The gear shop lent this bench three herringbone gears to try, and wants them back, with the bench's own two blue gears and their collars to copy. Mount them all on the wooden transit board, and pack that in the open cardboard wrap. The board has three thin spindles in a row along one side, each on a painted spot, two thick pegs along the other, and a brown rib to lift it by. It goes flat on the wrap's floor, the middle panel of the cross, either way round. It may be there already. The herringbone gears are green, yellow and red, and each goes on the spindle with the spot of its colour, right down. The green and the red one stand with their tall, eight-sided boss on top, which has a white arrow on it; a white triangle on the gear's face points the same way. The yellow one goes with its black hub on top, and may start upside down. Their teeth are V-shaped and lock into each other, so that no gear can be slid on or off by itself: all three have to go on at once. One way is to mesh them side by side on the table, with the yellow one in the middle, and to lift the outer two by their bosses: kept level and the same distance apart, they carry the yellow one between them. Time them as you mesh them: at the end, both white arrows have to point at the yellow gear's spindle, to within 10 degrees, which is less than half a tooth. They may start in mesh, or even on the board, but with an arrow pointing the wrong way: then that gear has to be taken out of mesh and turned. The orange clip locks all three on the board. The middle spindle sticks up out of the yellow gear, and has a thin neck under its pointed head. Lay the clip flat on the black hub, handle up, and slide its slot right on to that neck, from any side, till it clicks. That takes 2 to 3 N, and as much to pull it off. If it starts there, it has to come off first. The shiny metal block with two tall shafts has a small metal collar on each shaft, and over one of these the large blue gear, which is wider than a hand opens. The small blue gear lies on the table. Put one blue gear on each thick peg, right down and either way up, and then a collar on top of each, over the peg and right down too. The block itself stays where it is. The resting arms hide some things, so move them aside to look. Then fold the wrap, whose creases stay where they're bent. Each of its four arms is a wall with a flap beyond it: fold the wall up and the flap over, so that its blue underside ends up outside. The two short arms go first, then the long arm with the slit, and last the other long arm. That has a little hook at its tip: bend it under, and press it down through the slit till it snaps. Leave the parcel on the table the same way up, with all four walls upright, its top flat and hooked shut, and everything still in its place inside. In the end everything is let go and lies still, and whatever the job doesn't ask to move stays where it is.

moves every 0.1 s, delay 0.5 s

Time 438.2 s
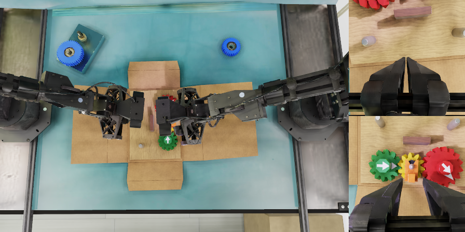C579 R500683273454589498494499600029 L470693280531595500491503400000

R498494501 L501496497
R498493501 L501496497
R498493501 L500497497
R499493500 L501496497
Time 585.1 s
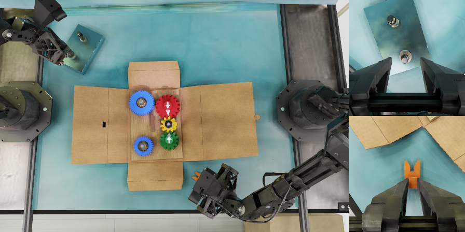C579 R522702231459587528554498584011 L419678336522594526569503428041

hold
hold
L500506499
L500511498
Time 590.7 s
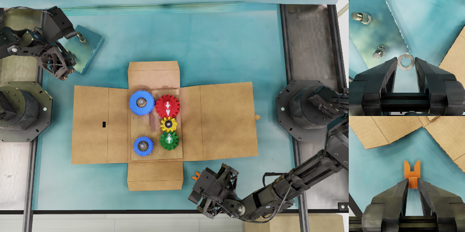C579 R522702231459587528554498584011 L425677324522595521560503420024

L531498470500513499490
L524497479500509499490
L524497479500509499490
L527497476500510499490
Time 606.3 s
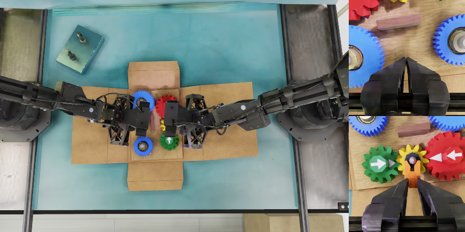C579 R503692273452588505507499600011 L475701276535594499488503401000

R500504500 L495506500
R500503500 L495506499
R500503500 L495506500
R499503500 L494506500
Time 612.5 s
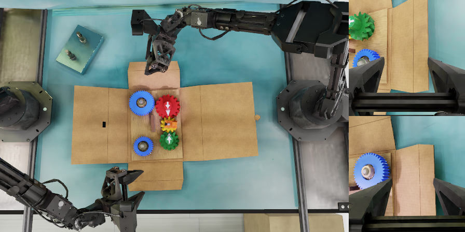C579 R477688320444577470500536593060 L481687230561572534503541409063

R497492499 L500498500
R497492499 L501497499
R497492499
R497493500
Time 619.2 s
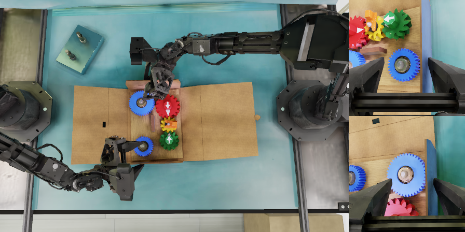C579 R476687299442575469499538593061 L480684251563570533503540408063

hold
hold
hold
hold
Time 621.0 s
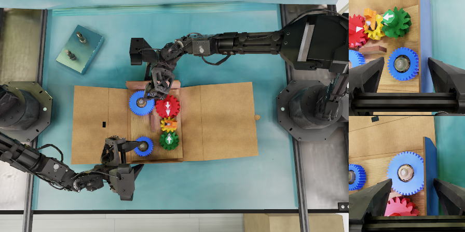C579 R477687299444576468500538592061 L480685251563571533502541409063

R494484493500499504500 L501500502
R494485490500499503500 L501500503499499500500
R495486489500499503500 L501500503
R495486489500498503500 L502498502
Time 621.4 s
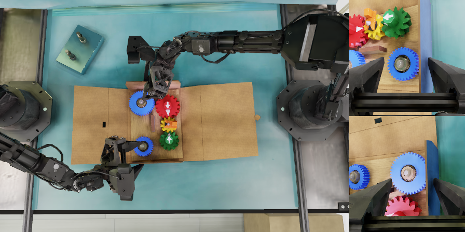C579 R476684298445577468500539592061 L480685251563571533502541409063

R495486489500498504500 L501499503
R495486488500498504500 L502499503
R495486487500498504500 L502499503
R496486487500498503500 L501498503
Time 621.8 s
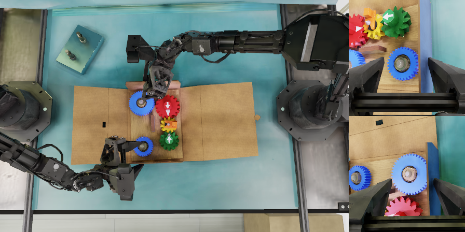C579 R476683298445577468500539592061 L480685251562571533502541409063

R497488487500498503500 L501498502
R497488486500498503500 L501498502
R497488486500498503500 L501498501
R497488485500498503500
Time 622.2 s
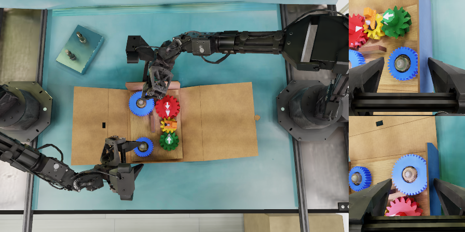C579 R476683298444577468501539592061 L480685251562571533502540409063

R497488484500498503500 L501499502
R497488484500497503500 L501498501
R497489483500497502500
R497488482500497502500 L501498502
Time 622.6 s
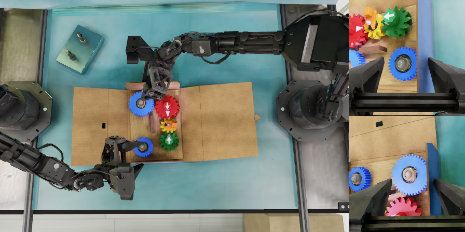C579 R476683298444577469501538592061 L480685251562571533502540408063

R497489482500497502500
R497489482499497503500
R497488480499497503500
R497489480499497502500
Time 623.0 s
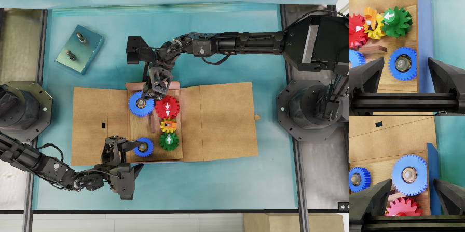C579 R476683298443576469501538593061 L480685251562571533503540408064

R498490479499497502500
R497489478499497502500
R498489479500497502500
R498490479500497503500
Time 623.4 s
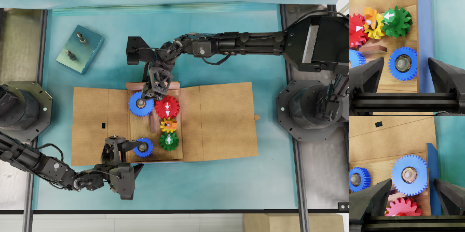C579 R476683298443577470501538593061 L480685251562571533503540408064

R498492479499496502500
R498492479499496502500 L501499500
R498492479499496502500
R498493479499496502500
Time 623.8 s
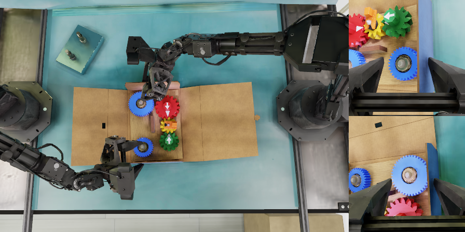C579 R475683298443576470502538593061 L480685251562571533503540408064

R498494479499496502500 L501499500
R498495479499496502500 L500500500
R499496480499497501500
R499496480499496501500
R499497481500496501500
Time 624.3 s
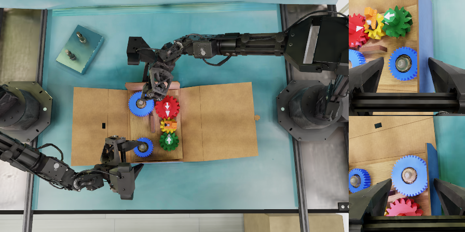C579 R475683298442576471502537593062 L480685251562571533503540408064

R499499480499497501500 L501499500
R499499481500497501500
R499500480500496501500
R500500481499496500500
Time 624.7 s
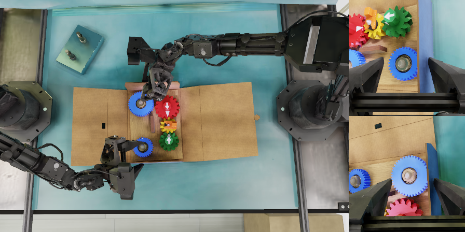C579 R475683298442576471502537593062 L480685251562571533503540408064

R500502481499496500500
R500502481499496500500
R500503481499496500500 L501499498
R500504482499497500500
R500505482499497500500
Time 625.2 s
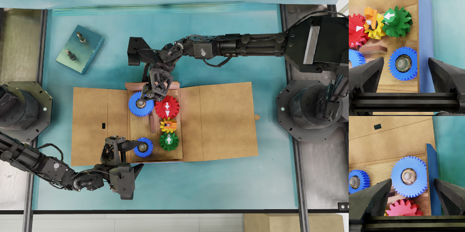C579 R475683298441576472502537593062 L480685251562571533503540408064

R501505483499497499500
R501505483499496499500
R501505483499496499500
R501505482499496499500
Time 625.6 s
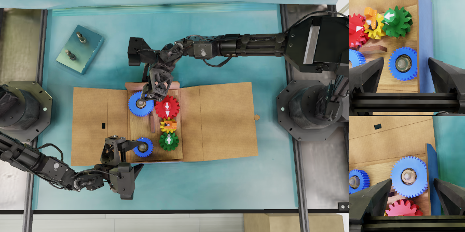C579 R475684298441575472502536593062 L480685251562571533503540408064

R501504483499497499500
R501505482499497499500
R500504483499497499500
R501504483499496499500
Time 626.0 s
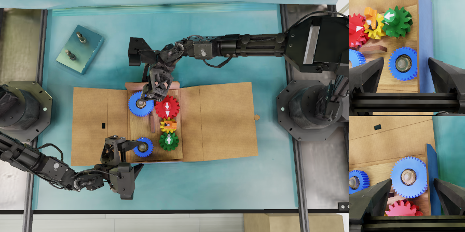C579 R475684298440575472502536593062 L480685251562571533503540408065

R501504482499496499500
R495503491498496498500 L502502494500501500500
R489500499498495498500 L503505488499501501500
R491500508499497499500 L502504483499502501500
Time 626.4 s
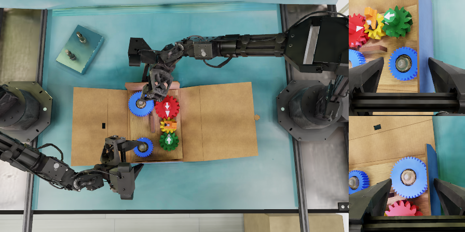C579 R475684298440575472502536593062 L480685251562571533503540408065

R495499517501500500500 L499505478499504501500
R498498521 L497505476499505501500
R498497524502503501500 L495505473499506501500
R498491523502503501500 L495497476499506501500
R498485517502503502500 L495489480499505501500
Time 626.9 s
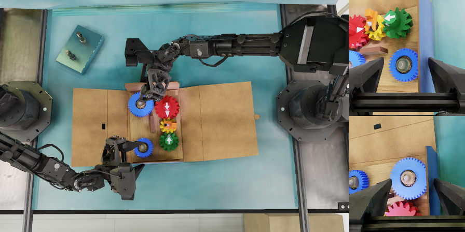C579 R474685297443576469499537593062 L481684251562571533504539408064

R498481510 L497482482499505501500
R497477508 L498477483498504500500
R495477505501501503500 L498484484498503499500
R495480501500500503500 L498492488498503499500
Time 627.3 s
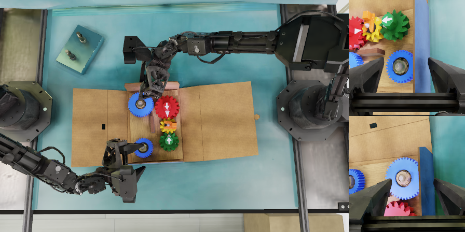C579 R473686299444577469499537593061 L481684250562571533504539408064

R495484497500499503500 L498499490499503500500
R495485493500499504500 L499500492
R495486491500499504500 L500501495499502500500
R495486490500500503500 L499501496
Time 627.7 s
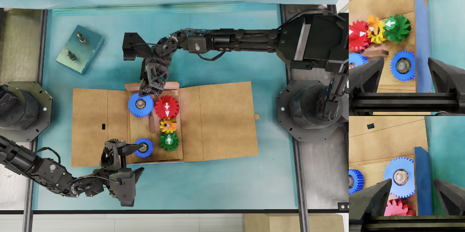C579 R474684301445578470501537593061 L481679249561572533503540408064

R496487492500500503500 L498502495500502500500
R496487492499499503500 L498503494
R496487488499498503500 L498503495500502501500
R496487485499498503500 L498503498
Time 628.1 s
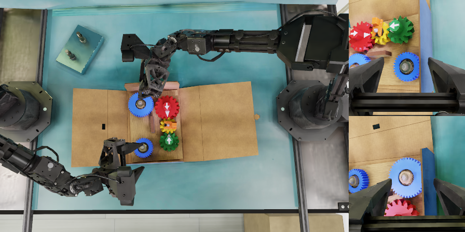C579 R473683298445577468499538592061 L481677250561571534504540408064

R496487485499498503500 L498503498
R496487482499498503500 L499503500
R496487479498497503500 L499503500500501500500
R496487480499497503500 L499503499
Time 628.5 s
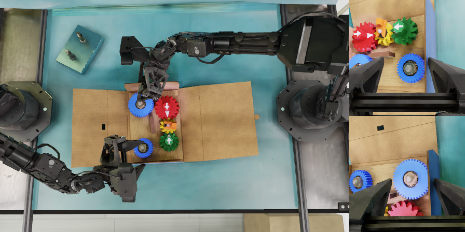C579 R473682297445577468499538592061 L482677251561571534505540408064

R497488479498497502500 L498504498500501501500
R497488479498496502500 L499504500
R498488478499496502500 L498505499
R497488479499496503500 L498504498
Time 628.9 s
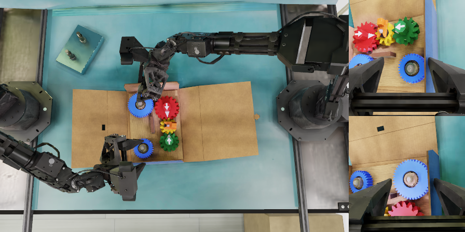C579 R472682296445577467499539592061 L482676252561571534505540408064

R497488481499497503500 L498504495
R497488484499498503500 L497505494
R499490489 L496505491
R500491493 L496504488500503501500
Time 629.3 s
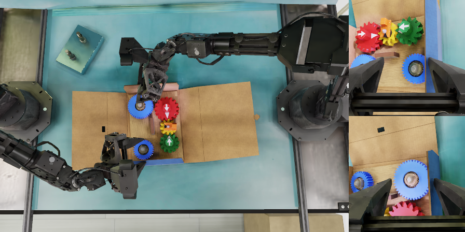C579 R472682295445576467499540592061 L482676254561571535506540408064

R499492497 L497504489
R499495499 L497504491
R499496500 L499504495
R499498501 L500502497
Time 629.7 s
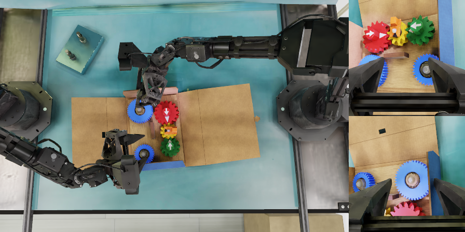C579 R472681292445576465497541591062 L483676256560571536508540409064

hold
hold
hold
R500499502
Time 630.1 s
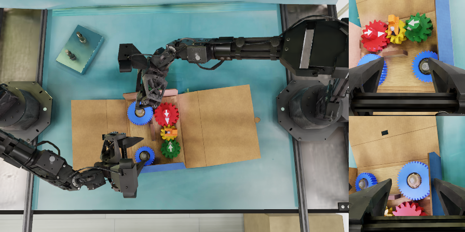C579 R472679290444575464496541591062 L482677254561572535506540408064

hold
hold
hold
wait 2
L499496500501499499500
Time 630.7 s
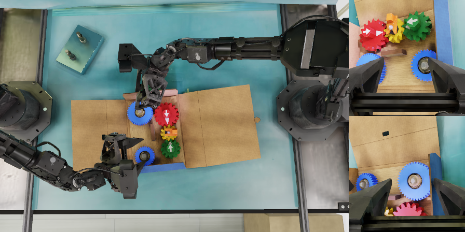C579 R472679290444574464495541591061 L482678253560572535505540408064

L499492500501497498500
L499492497500496498500
L499494495500497499500
L499496495
L499498495
L500500494
L501500494
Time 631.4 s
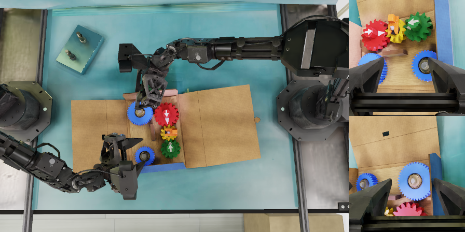C579 R472678289444574464495541591061 L481676253560571537507541409064

L500500497
hold
hold
hold
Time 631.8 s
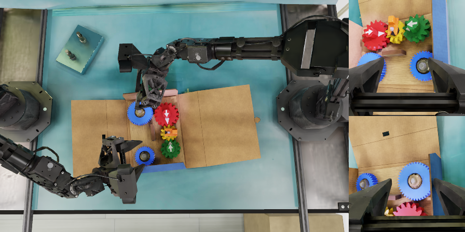C579 R472678289444574464495541591061 L481675251560571537509541409064

hold
L500502501
L500503500
L500504501
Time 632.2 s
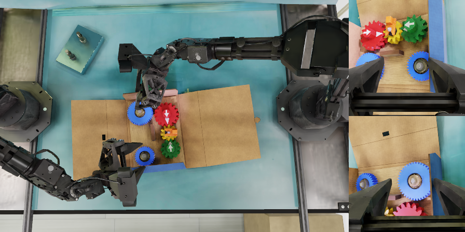C579 R472678289444574464495541591061 L482675250560571538509541409064

L499505501
L500504501
L499505502
L499505503
L498505503
L498506503
L497506504
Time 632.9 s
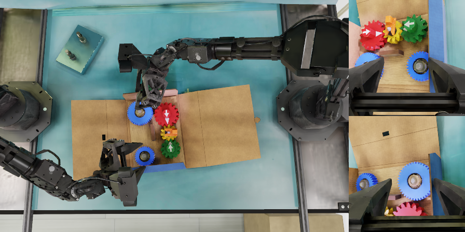C579 R472679290444574464495541591061 L482675250560570538509541409064

L497507504
L497506505
L497507505
L497507505
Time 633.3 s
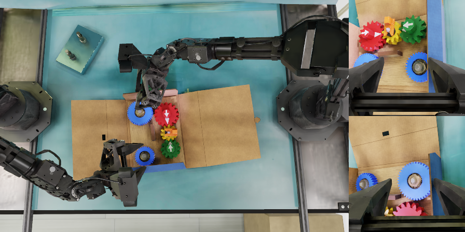C579 R472679290444574464495541591061 L482676250561570537509540409064

L497508505
L497509506
L497509505
L496509506
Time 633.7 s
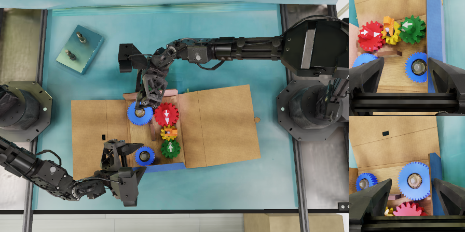C579 R472679290444574464495541591061 L482676250561570537509540409064

L496511507
L496511506
L496511506
L496511506
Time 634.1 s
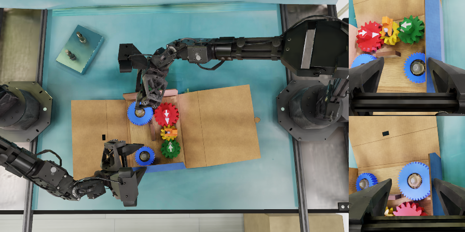C579 R472679290444574464495541591061 L482677249561570536509539409064

L496512507
L496511506
L496512507
L495512507
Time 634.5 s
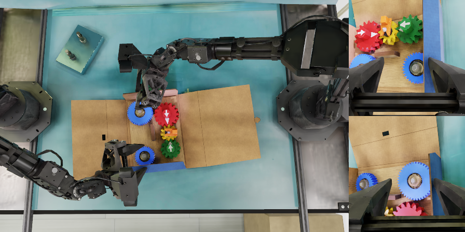C579 R472679290444574464495541591061 L482678249562570536509539409064

L495511507
L495509506
L495510507
L495509507
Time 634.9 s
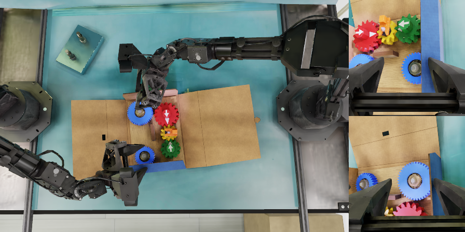C579 R472679290444574464495541591061 L483679249562570536509539408064

L495509507
L495509507
L495509507
L496507506
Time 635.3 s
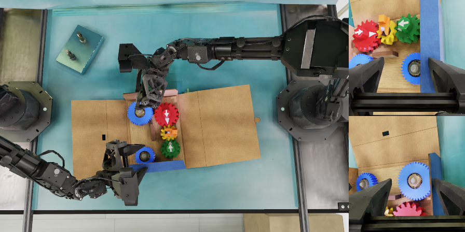C579 R472679290444574464495541591061 L483680249562570536509539409064

L496507505
L496507506
L496509506
L496510506
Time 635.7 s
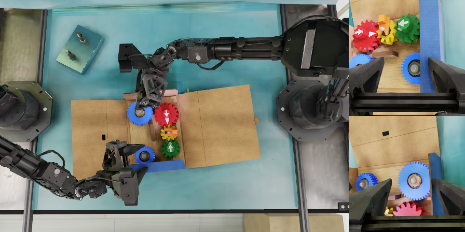C579 R472679290444574464495541591061 L483680249562569536509540409064

L496510506
L496510505
L496511506
L496511505
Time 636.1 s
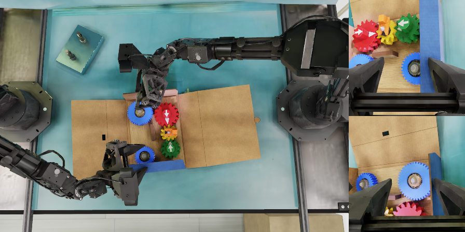C579 R472679290444574464495541591061 L483680249562569536509540409064

L495509505
L496508505
L496500503
L496495503
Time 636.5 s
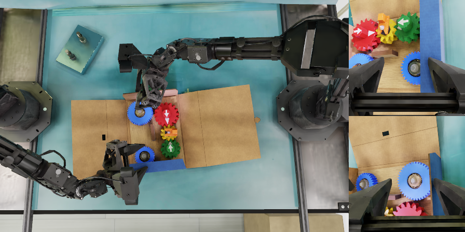C579 R472679290444574464495541591061 L483681249562569537509540409064

L496489500
L499483496
L502483486
L504486476
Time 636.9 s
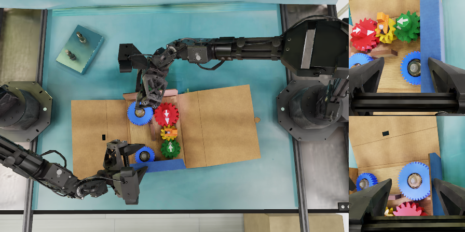C579 R472679290444574464495541591061 L483682250562570537509540409064

L504491470
L503497469
L503504478
L502510486
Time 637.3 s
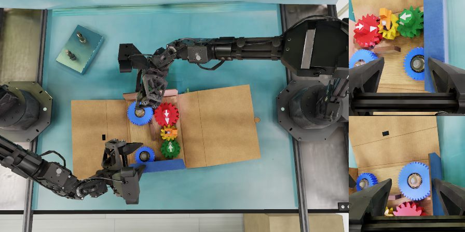C579 R472679290444574464495541591061 L481681250559571539509542410064

R498499505501500500500 L502513496
R497500509 L502513500
R495500513502501500500 L501508508
R494500517503502500500 L499504515
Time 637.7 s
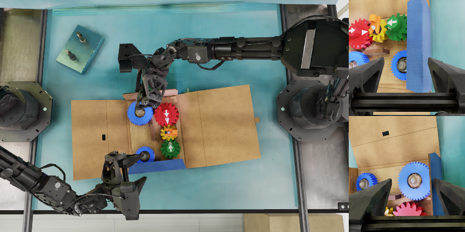C579 R472679290444574464495541591061 L482680241559571538509541409064

R494500517503502500500 L499500518
R494500518502502501500 L499496518
R496500513 L500493515498501498500
R497500509 L499493513499502498500
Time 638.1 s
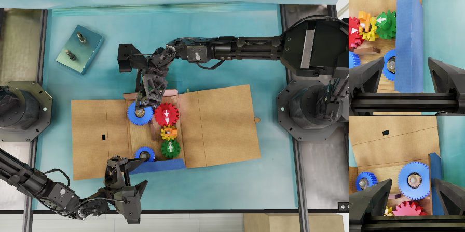C579 R472678290444575464495540591061 L482684239560571538509541409064

R497499505 L500493513
R497499504 L500493514499501499500
R497500503 L501493515
R498500504 L501494516500500499500
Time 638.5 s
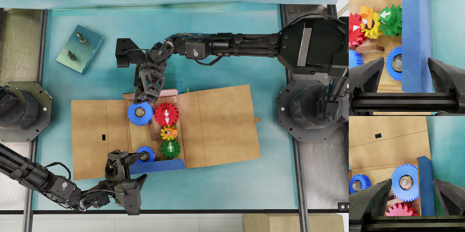C579 R470679294444576467496538592061 L482687244559571538508542409064

R498500503 L501494517
R499499502 L501494516
L502494514
L502496512
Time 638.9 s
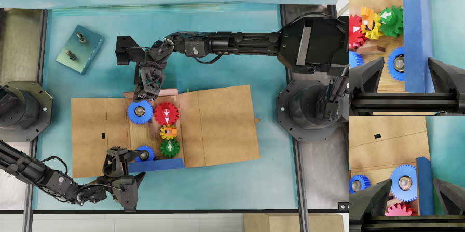C579 R470679295444576467497538592061 L481686245561571534505540409064

L501495512
L502495511
L502496511
L502496508
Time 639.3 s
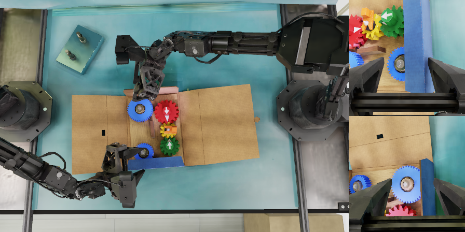C579 R470679296443576467497538593061 L481686247562571533503540409064

L501497505
L501497502
hold
hold
